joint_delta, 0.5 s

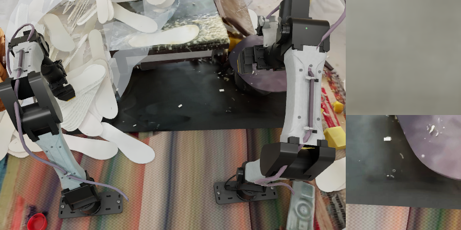R joints -12 77 98 -84 -5 -11, 276 -292 319, 47 0 -89, 1 -100 1, 94. L joints 17 116 100 -69 9 -99, 402 341 117, 13 -12 -98, 90 42 7, 74. Camera -202 -1 893, 50 -4 -86, -9 -100 -1

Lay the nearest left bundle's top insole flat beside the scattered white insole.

L452394486471465566495
